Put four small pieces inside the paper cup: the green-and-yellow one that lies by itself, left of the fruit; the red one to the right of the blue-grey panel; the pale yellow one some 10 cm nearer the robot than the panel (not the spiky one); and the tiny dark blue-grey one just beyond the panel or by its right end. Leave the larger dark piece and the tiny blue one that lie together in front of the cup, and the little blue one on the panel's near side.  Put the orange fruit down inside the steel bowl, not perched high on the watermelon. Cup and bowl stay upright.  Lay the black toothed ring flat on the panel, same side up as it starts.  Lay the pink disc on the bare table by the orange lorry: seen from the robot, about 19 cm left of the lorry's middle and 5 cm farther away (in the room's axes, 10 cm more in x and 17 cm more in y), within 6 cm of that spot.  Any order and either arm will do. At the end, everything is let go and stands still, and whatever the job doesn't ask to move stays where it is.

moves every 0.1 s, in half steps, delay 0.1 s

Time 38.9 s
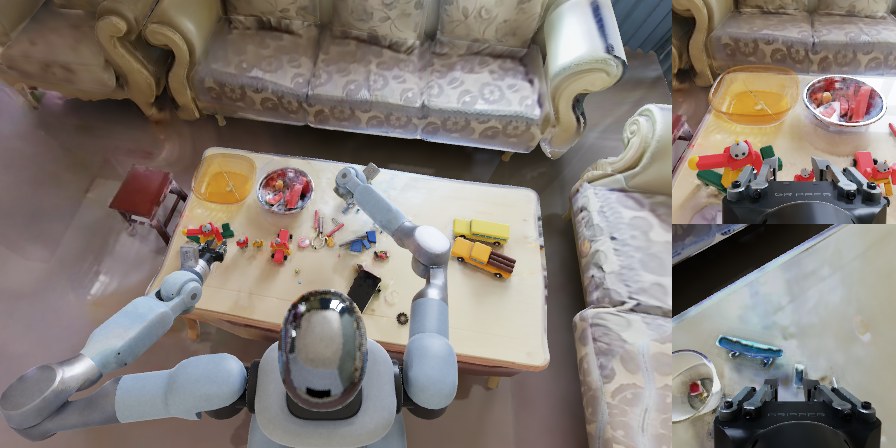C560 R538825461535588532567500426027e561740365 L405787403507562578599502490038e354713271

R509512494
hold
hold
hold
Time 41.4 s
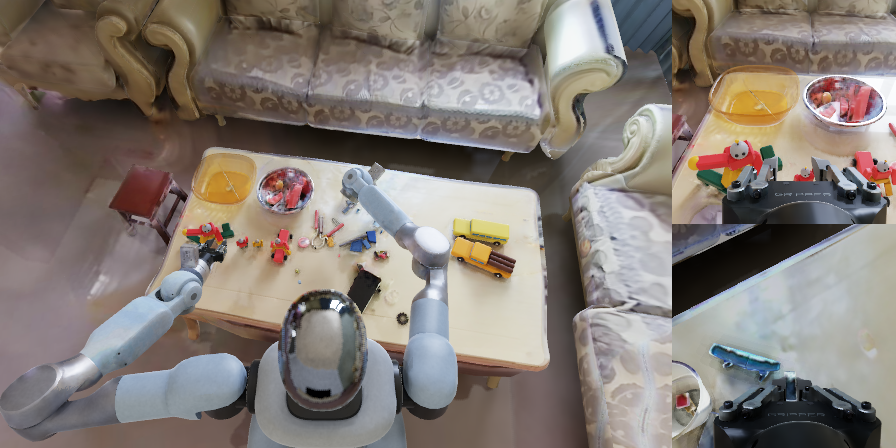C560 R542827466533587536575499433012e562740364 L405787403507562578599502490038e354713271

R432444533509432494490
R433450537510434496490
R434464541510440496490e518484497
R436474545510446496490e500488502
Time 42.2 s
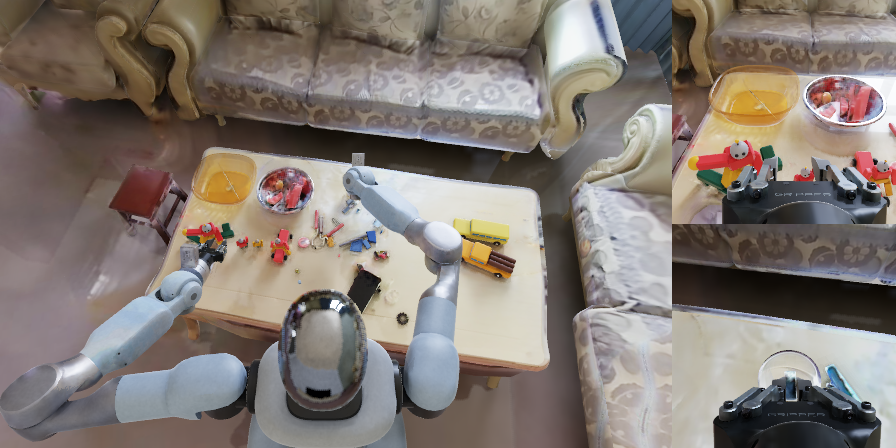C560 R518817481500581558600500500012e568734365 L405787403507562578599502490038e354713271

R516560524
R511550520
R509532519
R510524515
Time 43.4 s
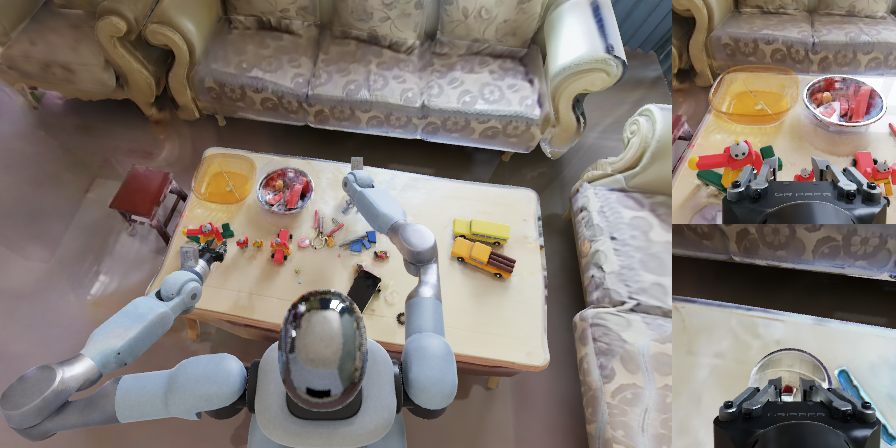C560 R518831487500581558600499501019e554739366 L405787403507562578599502490038e354713271

hold
hold
hold
hold
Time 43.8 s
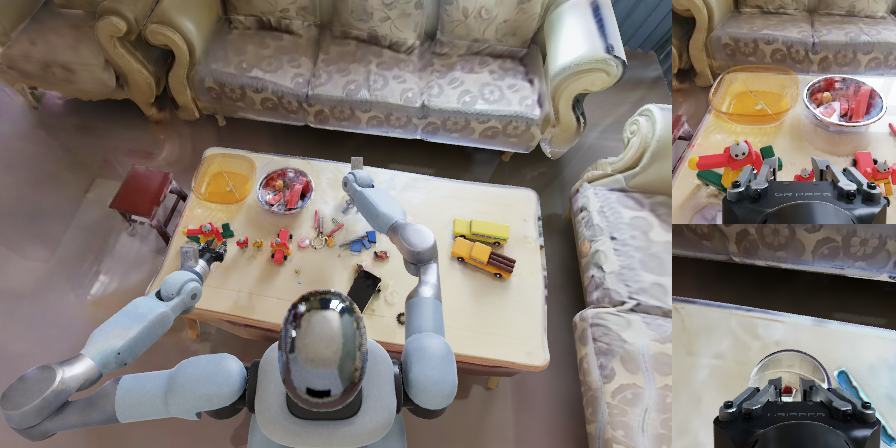C560 R518831488500581559600499501019e554739366 L405787403507562578599502490038e354713271

hold
R500472490
R500446478
R494430473
R484434464
R463448431500484502500
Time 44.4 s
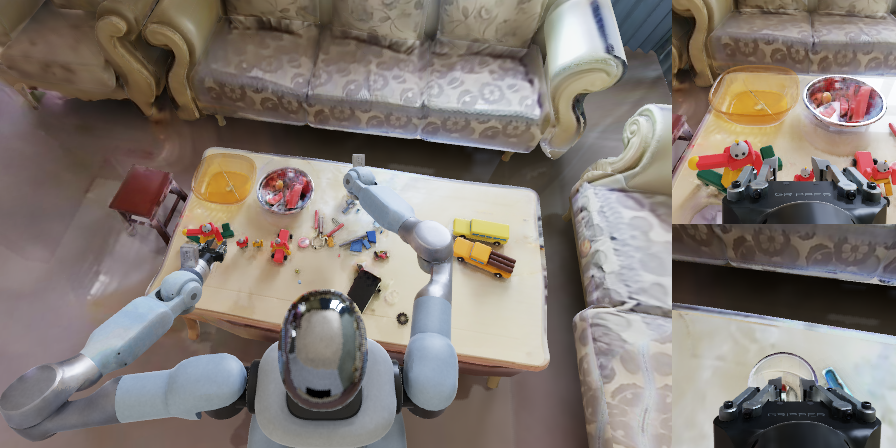C560 R520822484502581558600498499019e563734366 L405787403507562578599502490038e354713271

R452460404500472502500
R440480382500460502500
R431492373500450502500
R430504367498444500500
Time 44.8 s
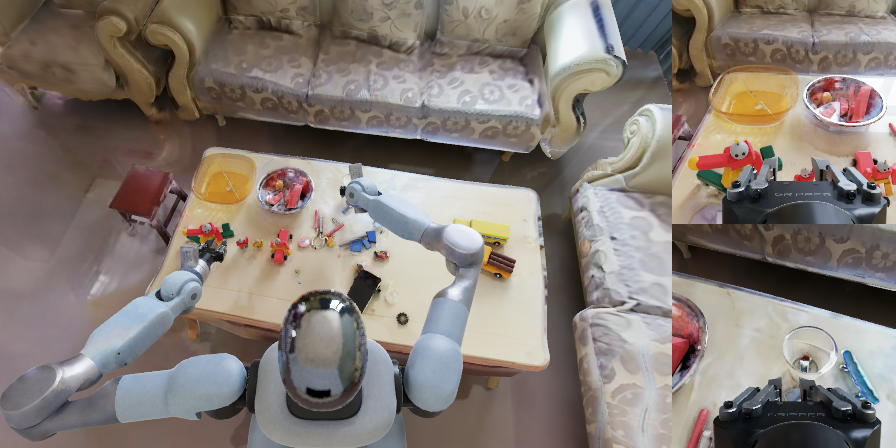C560 R512814468492581559599499516019e580729361 L405787403507562578599502490038e354713271

R430508369498440500500
R431514371498438500505
R437520372500438500505e530462485
R438524376500438500505e515458494
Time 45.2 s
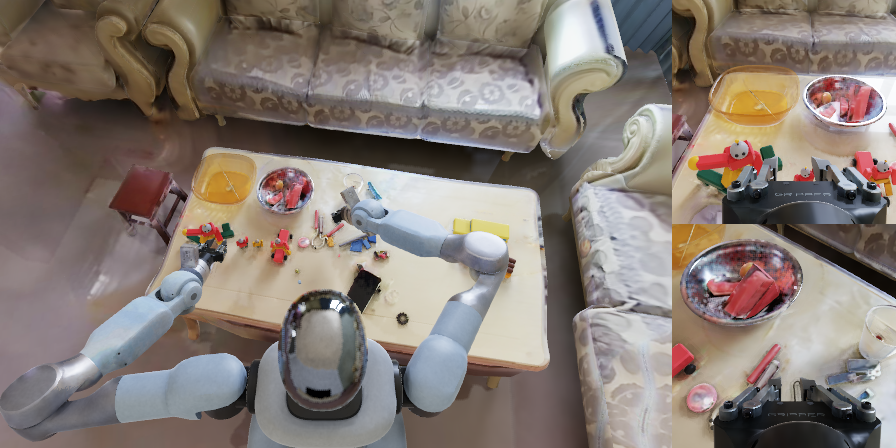C560 R496816439465581548580499560021e593725355 L405787403507562578599502490038e354713271

R440524380500438498500
R439530382498444498500
R437534385498448500500
R434538393498456500500
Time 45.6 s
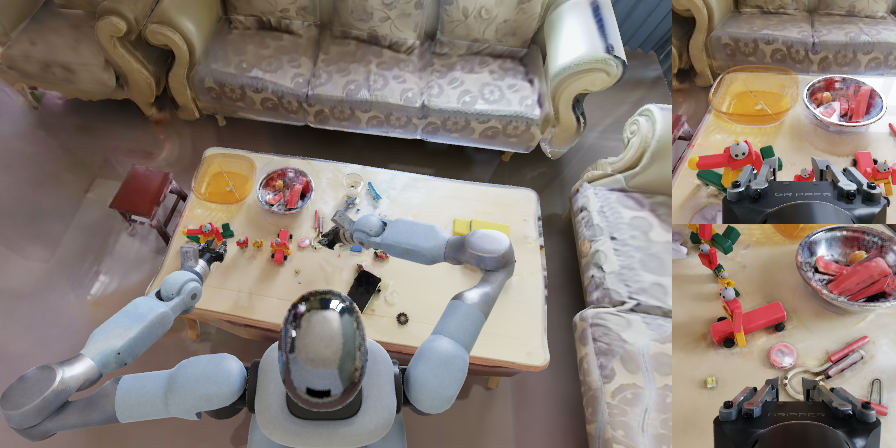C560 R485820419450581531552499585025e594719354 L405787403507562578599502490038e354713271

R440540402498464498500
R449536423498478500500
R461532444498490500500
R481520473e483504509
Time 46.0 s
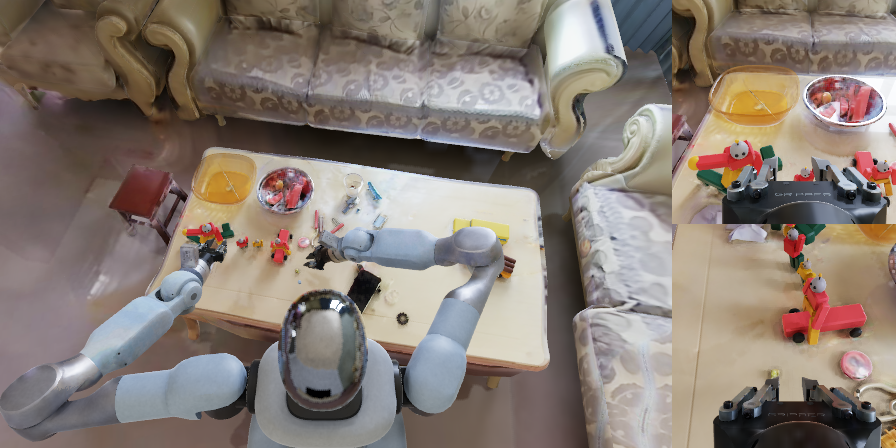C560 R471828399444581517528499596025e588721358 L405787403507562578599502490038e354713271

R492508489e491496506
hold
hold
hold
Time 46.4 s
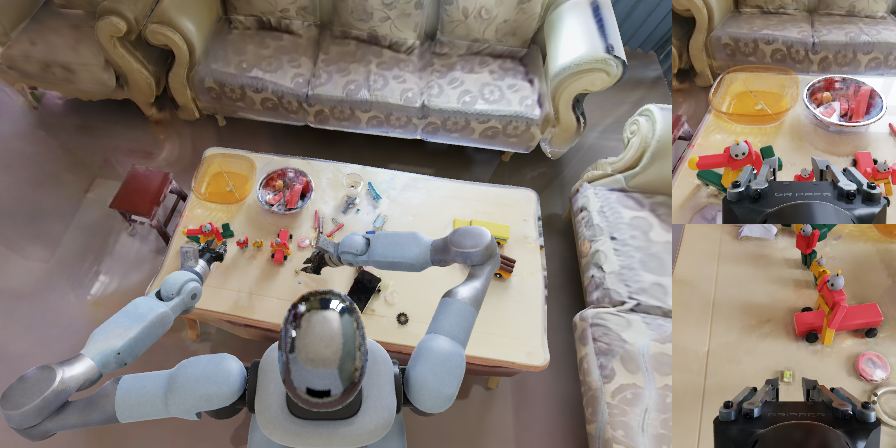C560 R469830396443581516527500596025e586722359 L405787403507562578599502490038e354713271

hold
R490520502502504500500
R480542501502510500500
R477550496498508500500
R480546499
R487532506500502500495
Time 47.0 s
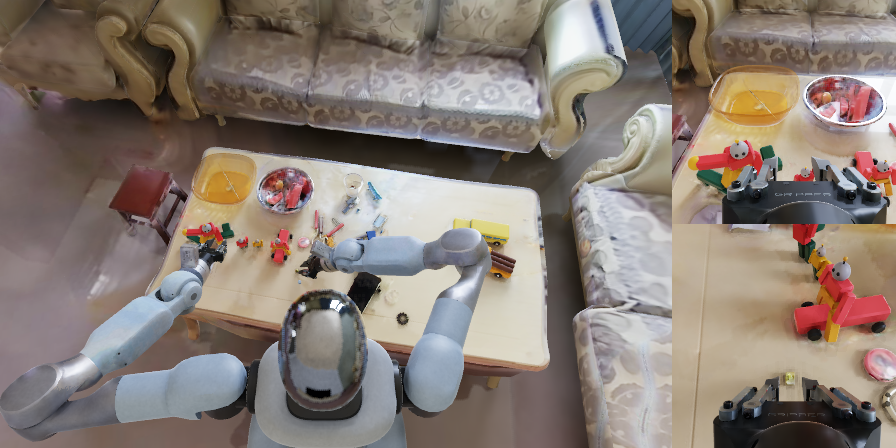C560 R466837396444581519531499595025e583727360 L405787403507562578599502490038e354713271

R490524504500502500495
R496514503500500500487
R498506500500500500489
R500502500498500500489e493490505
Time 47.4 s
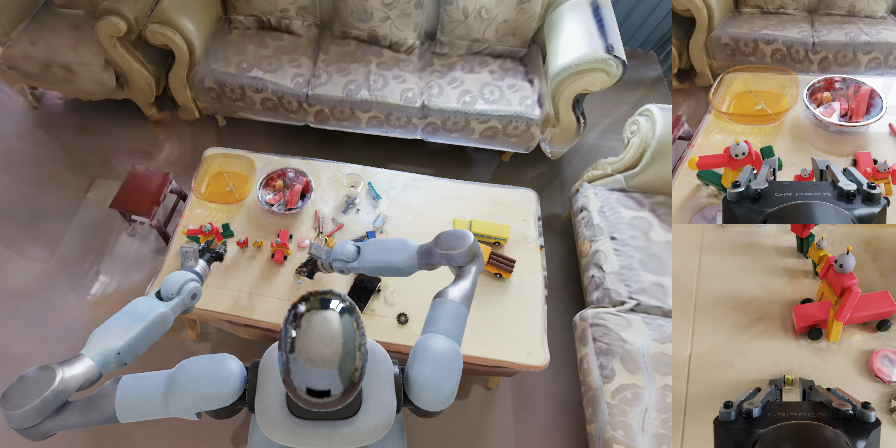C560 R464841397444581520532499595015e580730361 L405787403507562578599502490038e354713271

R500502498498500500494e491488506
hold
hold
hold
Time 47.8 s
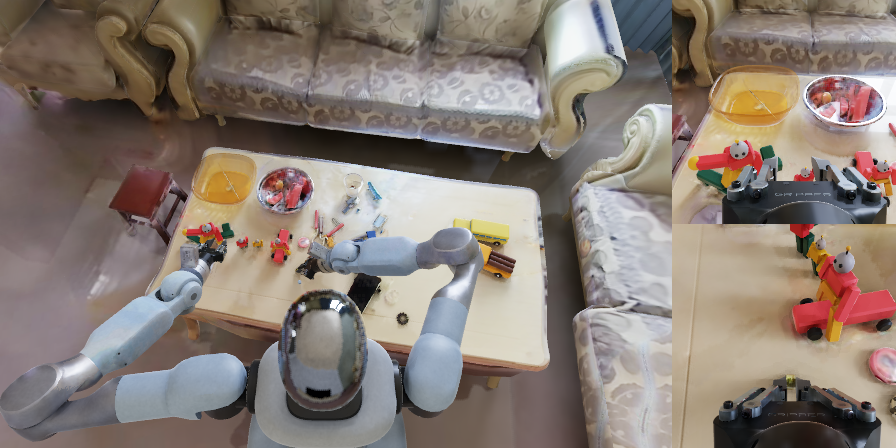C560 R464841397444581519532499595010e579729362 L405787403507562578599502490038e354713271

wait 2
R500480500500500500491
R502458500500500500491
R512432524502506500491
R523422545502514500491
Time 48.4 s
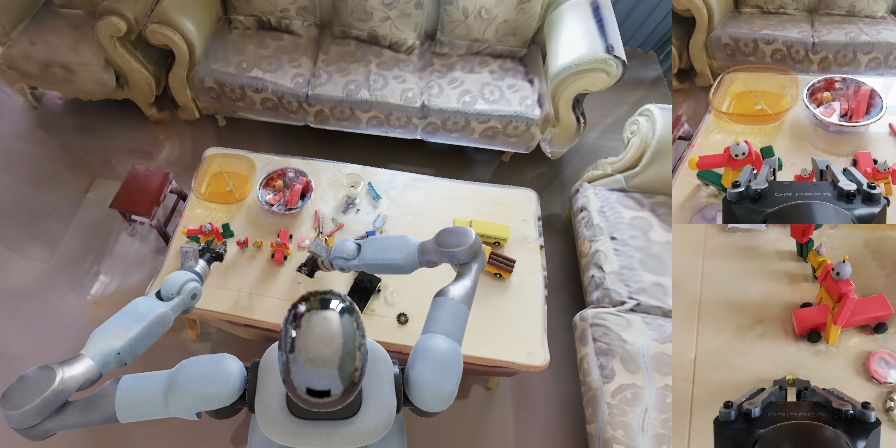C560 R465838397445581519532500595010e580727362 L405787403507562578599502490038e354713271

R541424578502528502491
R556432596502536502491
R566446609502544500491
R567452615502550500491
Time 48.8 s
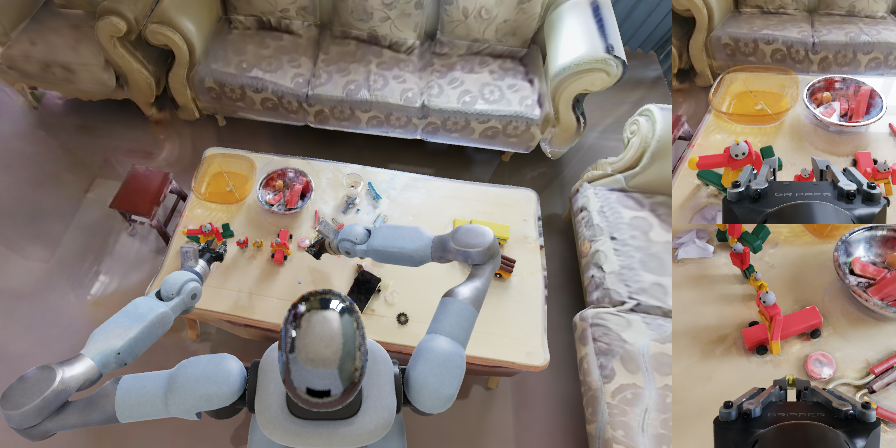C560 R475823413450581530552500585010e587720359 L405787403507562578599502490038e354713271

R569464616502554500491
R572470618502556502491e492494503
R571480616502556502491e482498511
R572482620502556498491
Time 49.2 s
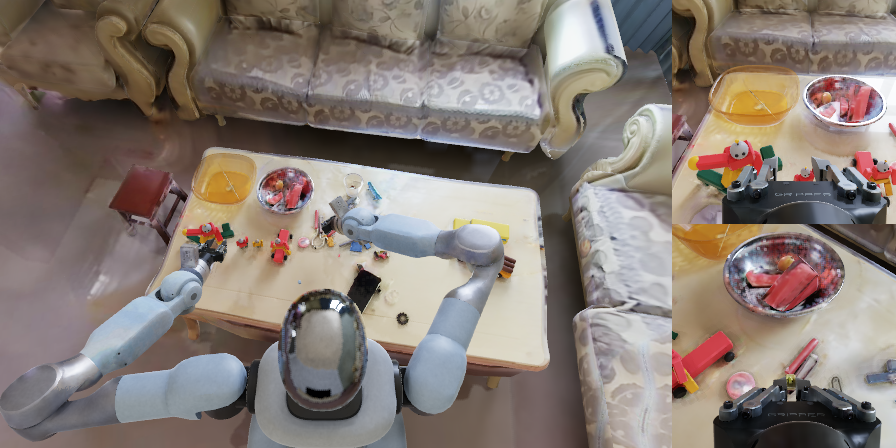C560 R490816436466581547581500558010e587720358 L405787403507562578599502490038e354713271

R570486620502556500491
R570490620502554500491
R568498611500546500491
R564498605502540500491
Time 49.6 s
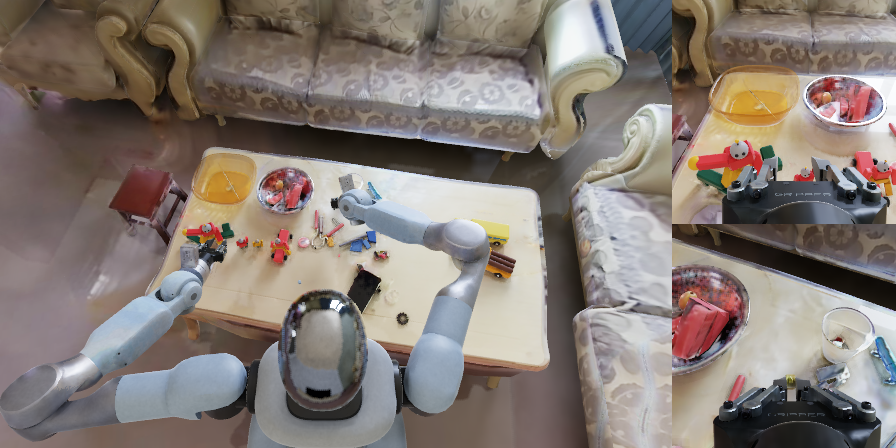C560 R502815456485581556596499527010e581722361 L405787403507562578599502490038e354713271

R562504593502532500491
R552506583502526500491
R544510570500518500491
R536512559500510500491
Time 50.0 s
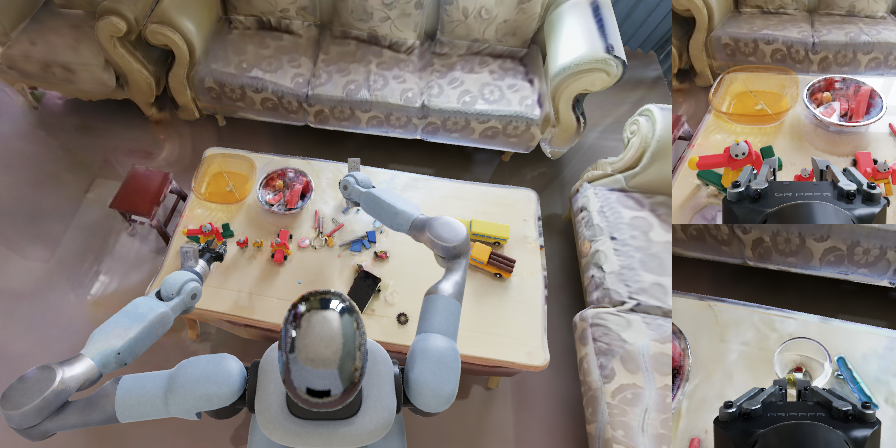C560 R514815476499581559600499504010e570726365 L405787403507562578599502490038e354713271

R526532547
R516554536
R506562523
R507554521
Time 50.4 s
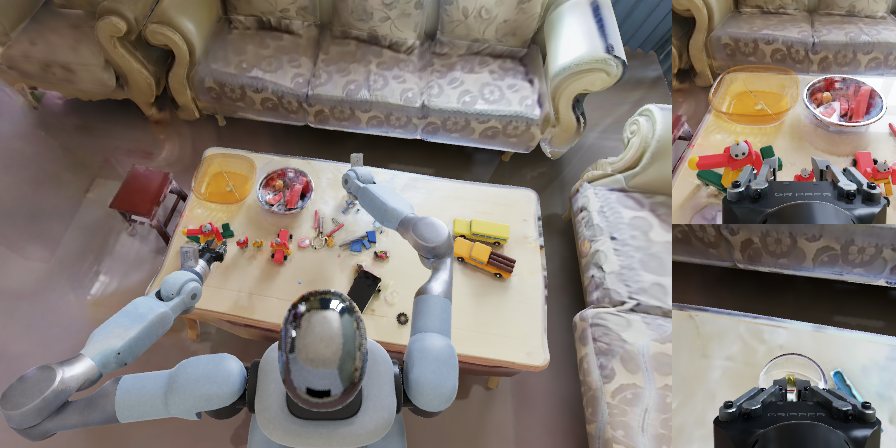C560 R517823484500581559600500501010e561730367 L405787403507562578599502490038e354713271

R509536519
R506528513
R506514509500500500514
R505506503500500500508
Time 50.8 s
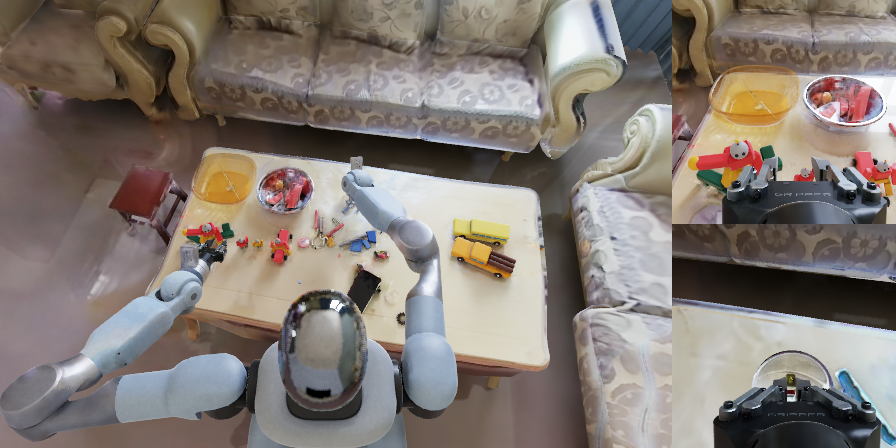C560 R517830487500581559600500501011e554735367 L405787403507562578599502490038e354713271

R504500501500502500505
hold
hold
hold
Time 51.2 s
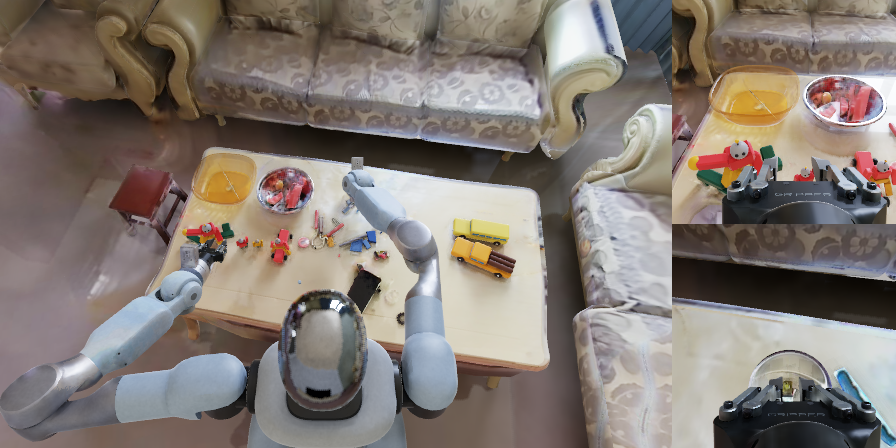C560 R518831488500581559600500500018e555735367 L405787403507562578599502490038e354713271

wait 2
R498474490
R498446478
R491426469502496500500
R481426460502492500500
R452450431498470502500
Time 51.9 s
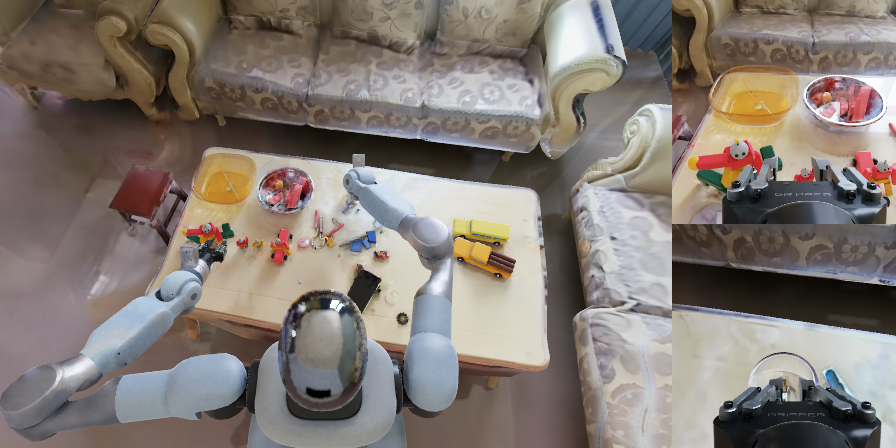C560 R519821483501581559600499500018e564729366 L405787403507562578599502490038e354713271

R434466407498450502500
R431492396496438499513
R427506398496432499513
R434514407496432499524
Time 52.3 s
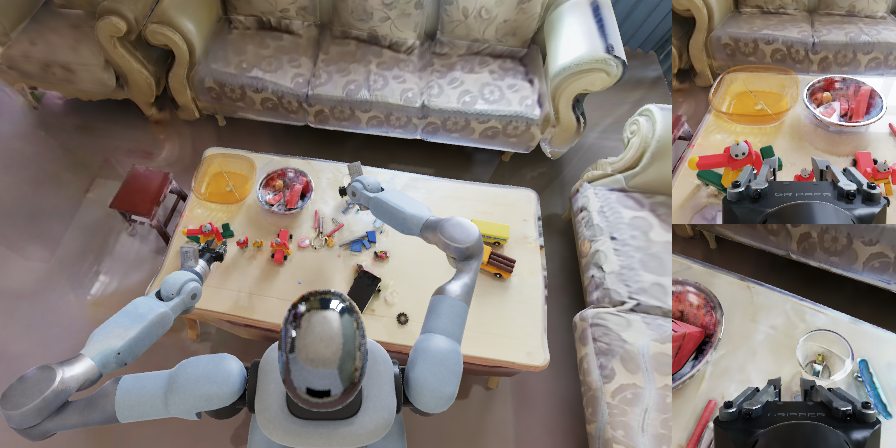C560 R509815469484581556596499529020e578722363 L405787403507562578599502490038e354713271

R446518416495434497518
R447522421497434496522
R447524423497434496514
R445528422497434496510e468474513
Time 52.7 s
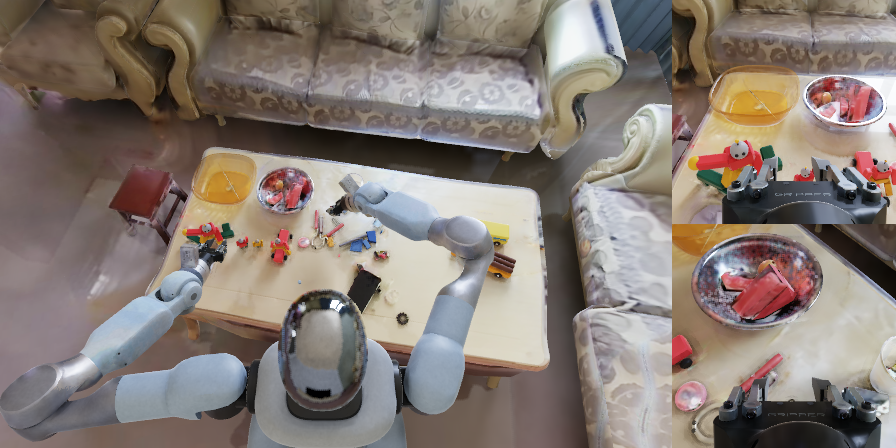C560 R494819449458583537565500576050e581717362 L405787403507562578599502490038e354713271

R443528424499434496505e456482517
R446532426499442494500
R444536426499448496500
R450530439500466498500
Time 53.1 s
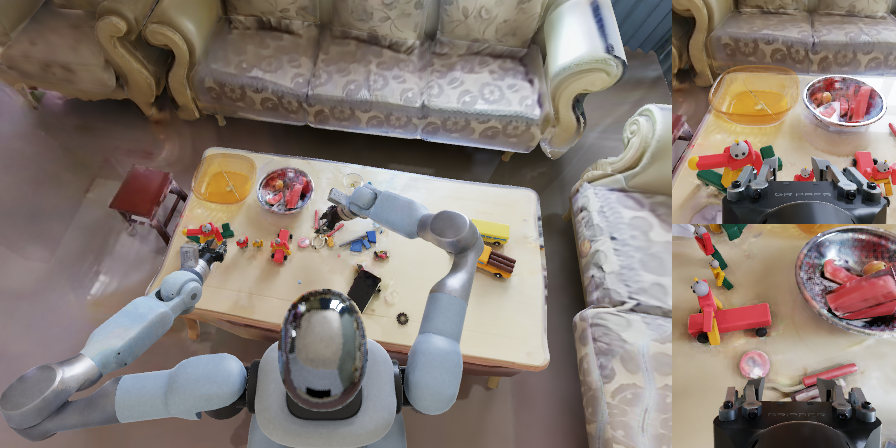C560 R480825433448584514525499597058e573714365 L405787403507562578599502490038e354713271

R464530455500484498500
R482516477500492498500e500520500
R494506489e504516499
hold
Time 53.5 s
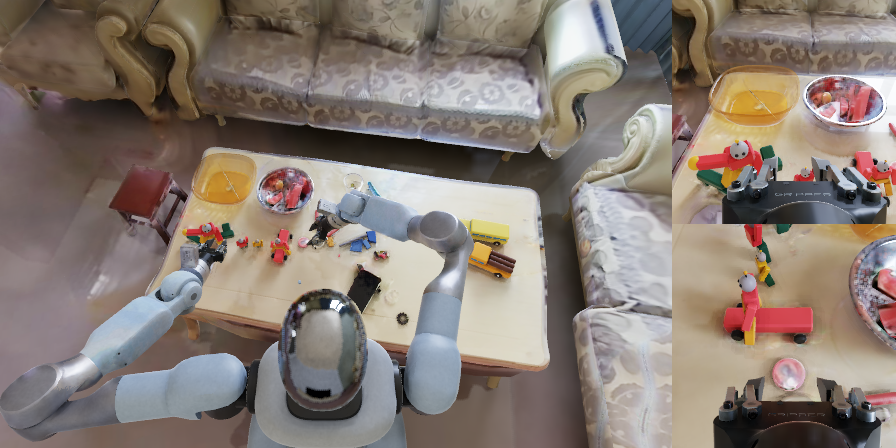C560 R474830425448585507512499599058e569717366 L405787403507562578599502490038e354713271

R505500503
hold
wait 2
R494522499
R484542501
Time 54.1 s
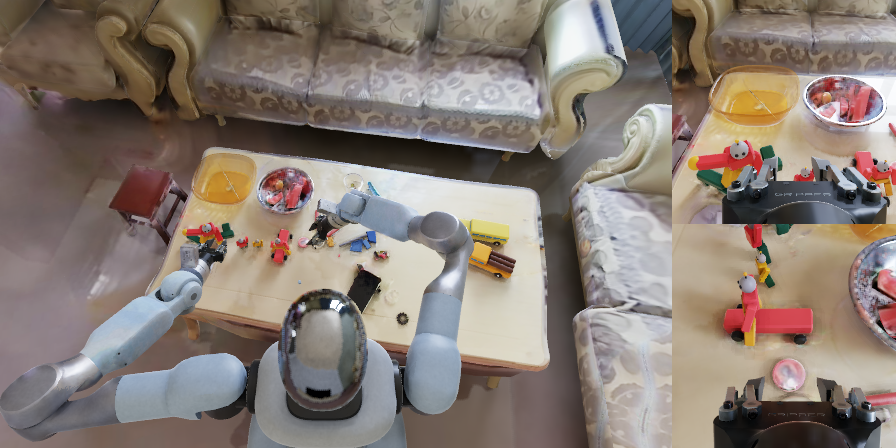C560 R474830425448585507512499599058e569718366 L405787403507562578599502490038e354713271

R478550500
R480546503e482548501
R489534506500502500495e491542497
R490524500498502502495
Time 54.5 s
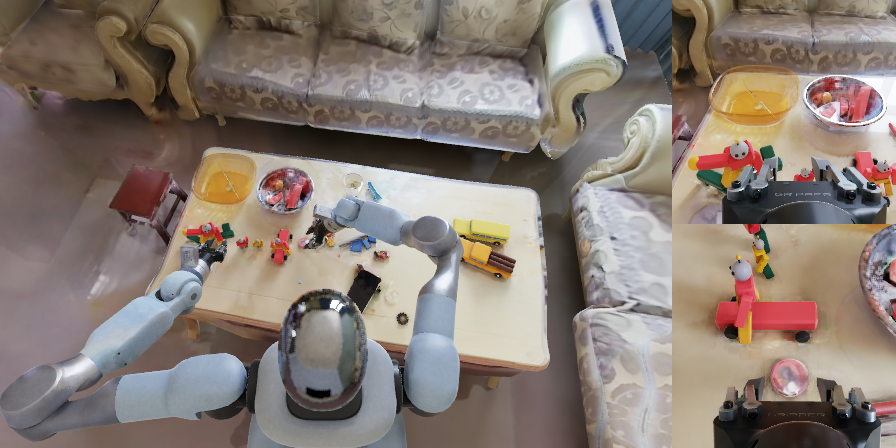C560 R470839426448585507512499599057e565725367 L405787403507562578599502490038e354713271

R492510501500500500486
R496504501500500500489
R498500500500500500486
R498500498500500500491
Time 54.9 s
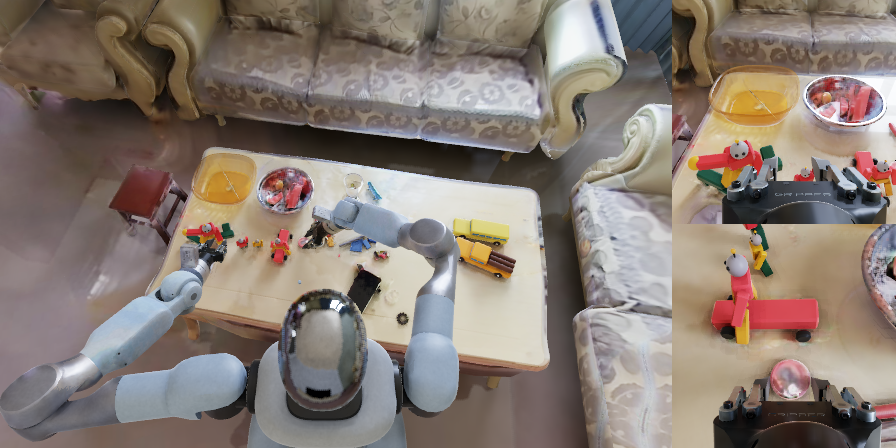C560 R469841426448585507513500599044e564728367 L405787403507562578599502490038e354713271

R498500498500500500494
R498500500500500500495e506510497
R498500500500500500495e506510497
R500500498500500500505
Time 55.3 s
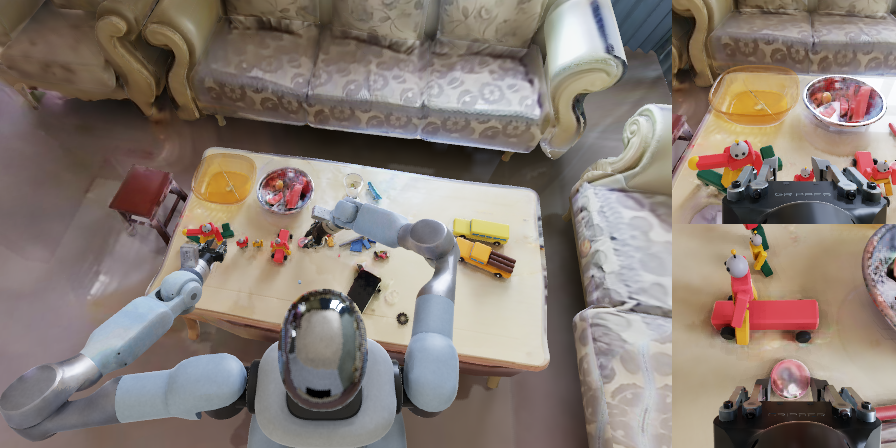C560 R469841426448585507513499599043e564729366 L405787403507562578599502490038e354713271

hold
hold
hold
hold
hold
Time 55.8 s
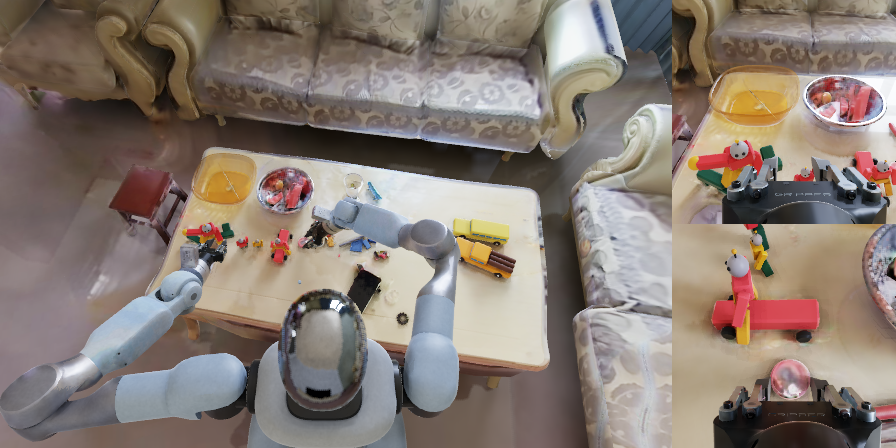C560 R469841426448585507513499599043e565729366 L405787403507562578599502490038e354713271

hold
hold
R500480500500500500490
R502458500
R527436502
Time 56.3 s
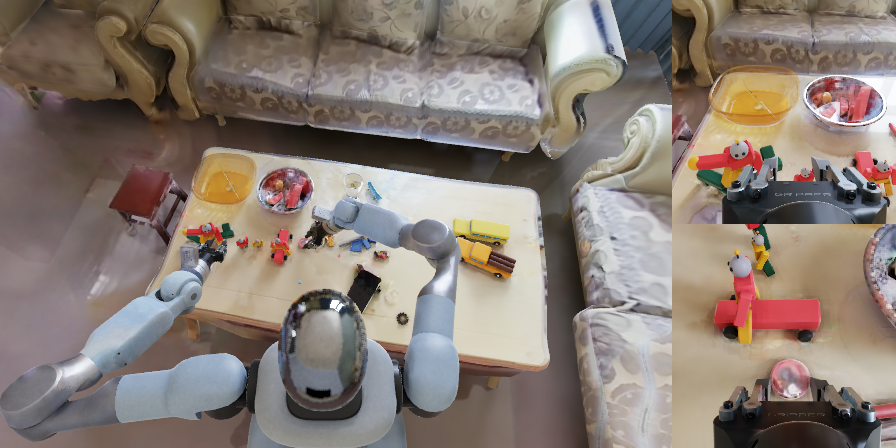C560 R469840425448585507513500599042e565728366 L405787403507562578599502490038e354713271

R553430500
R593440499500502502490e591466471
R614454494500502500490e601476459
R628472492498504500490
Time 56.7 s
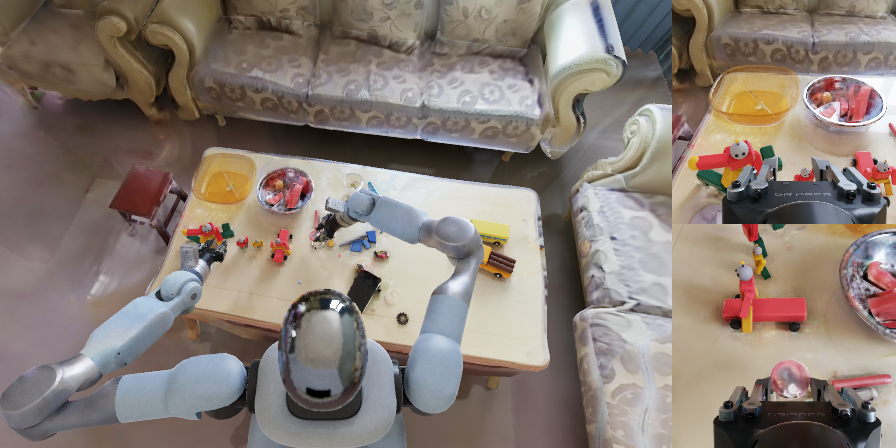C560 R484827426448585508514499599042e579720362 L405787403507562578599502490038e354713271

R620476493500504502490
R627486494500504500490
R630494491498504500490
R631498495500506500490e572512442
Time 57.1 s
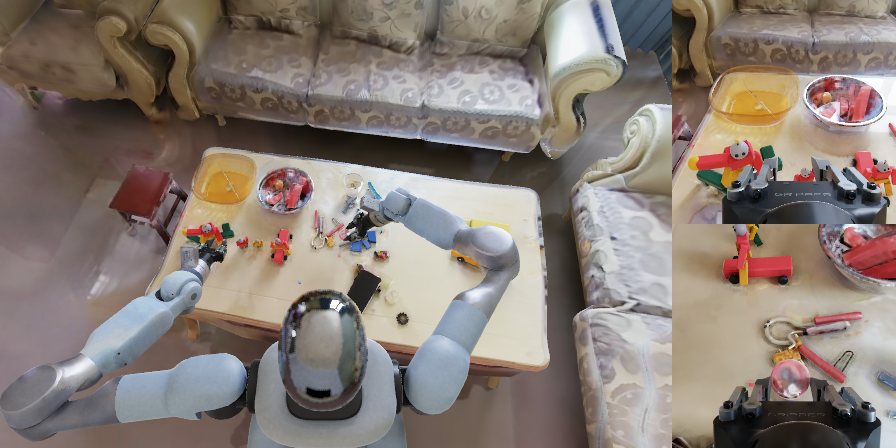C560 R511823425448585510517499599042e597717352 L405787403507562578599502490038e354713271

R633504497e567520441
R627508494498506502490
R629510497498506500490
R635516498500506500490
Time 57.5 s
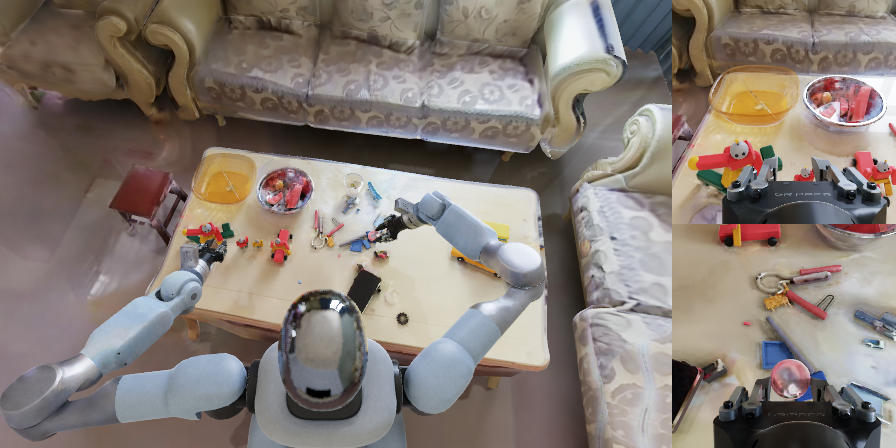C560 R538824424448585511520499598042e609719341 L405787403507562578599502490038e354713271

R635520498500506500490e534522458
R631526495500506498490e527528463
R619526499500506500490
R605526499
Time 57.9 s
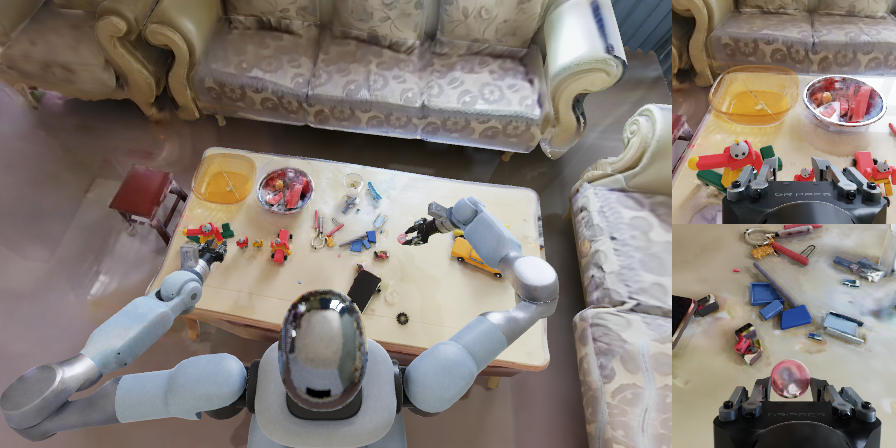C560 R561828423449585513523499597042e615721334 L405787403507562578599502490038e354713271

R599528500500504500490
R587530500
R575530498
R547532501e492532503
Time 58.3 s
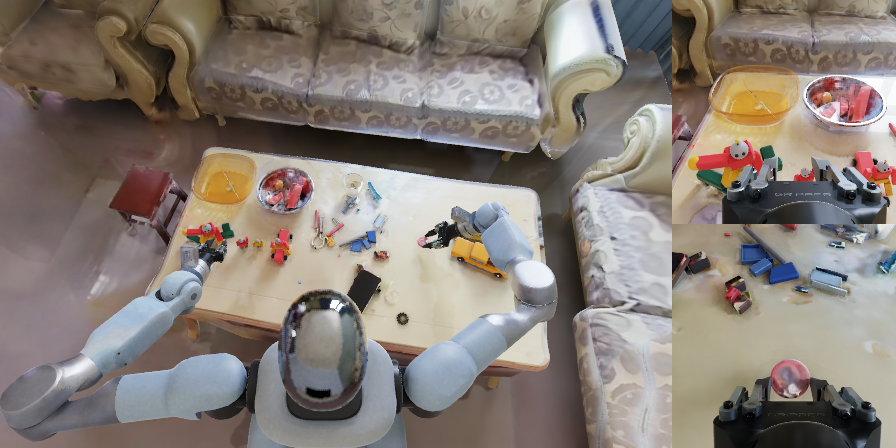C560 R582833423448584514525499597042e616726332 L405787403507562578599502490038e354713271

R526536500e491532506
R508530501
R502522500
R498512502500502500514
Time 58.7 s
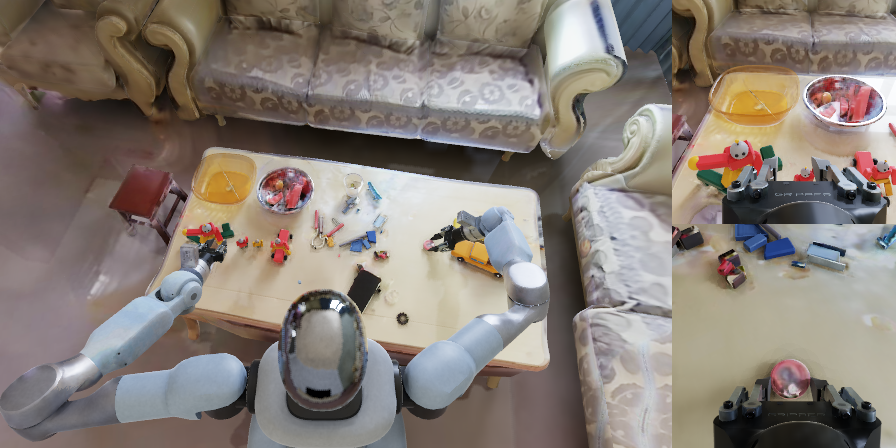C560 R587840422449585514525499597042e614730334 L405787403507562578599502490038e354713271

R498506502500502500513
R498500500500500500510
hold
hold
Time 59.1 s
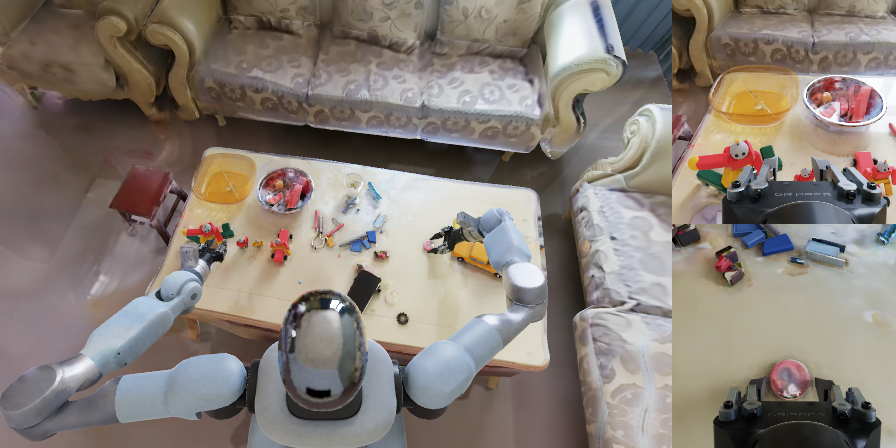C560 R587841422449585514526499597054e614731334 L405787403507562578599502490038e354713271

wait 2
R498480498
R497458496
R489444469500504500500
R478444439500506500500
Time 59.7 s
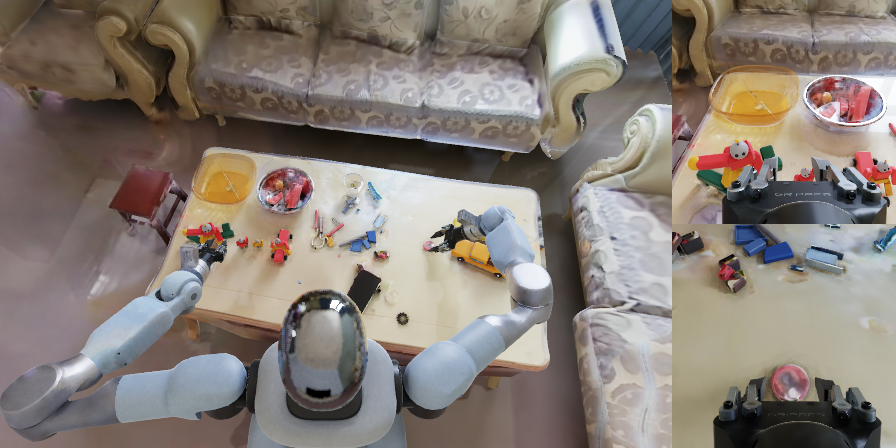C560 R587836421449585515527499596054e617728330 L405787403507562578599502490038e354713271

R460454403500510502500
R447462385500516502500
R439474370498518502500
R434480369499518504500e532488361
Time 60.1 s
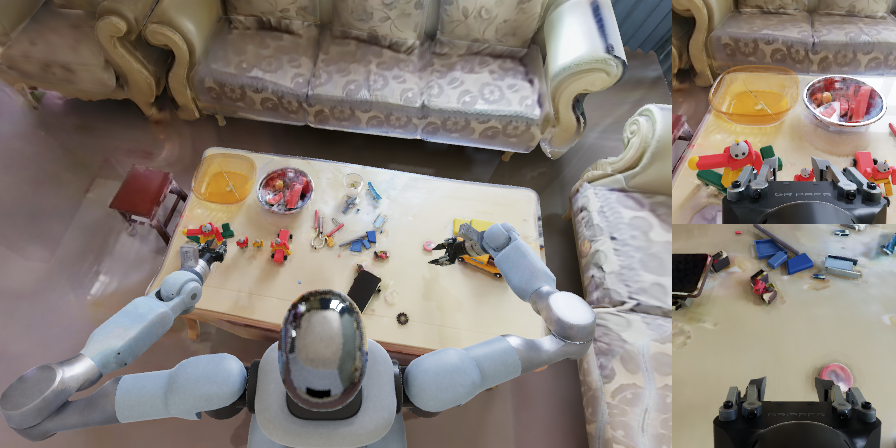C560 R584828403453586521539499592054e628720307 L405787403507562578599502490038e354713271

R434488369501520504500e521488367
R440494368500522502500
R436500366498520502500
R436504368498518502500
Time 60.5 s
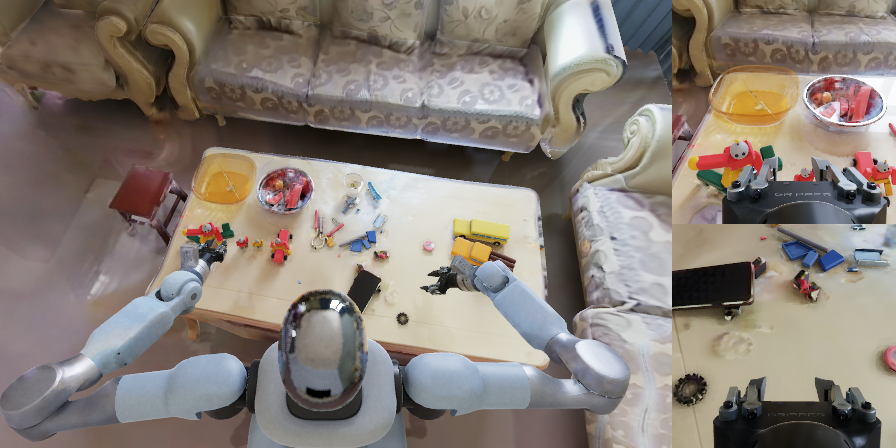C560 R574826378457585530555498583054e632715281 L405787403507562578599502490038e354713271

R440510378498516502500
R443514388496512503500
R452516415497506505500
R462516437498504502500
